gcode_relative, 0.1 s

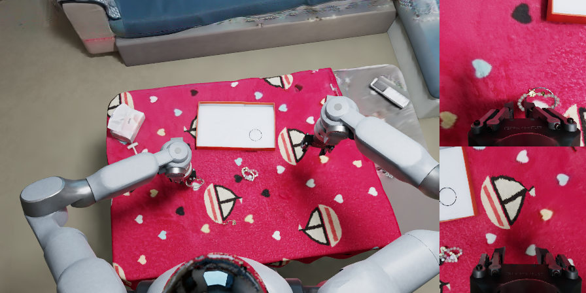R 442 -302 164, 0 0 -100, -20 -98 0, 49. L 384 131 12, 1 0 -100, 6 -100 0, 17. Camera 58 -13 1292, 34 1 -94, -1 -100 -2

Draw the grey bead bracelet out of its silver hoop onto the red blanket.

T1 G91 G1 X0.0 Y0.0 Z0.0 A0.0 B0.0 C0.0 S49.7
T2 G91 G1 X0.0 Y0.0 Z0.0 A0.0 B0.0 C0.0 S7.0
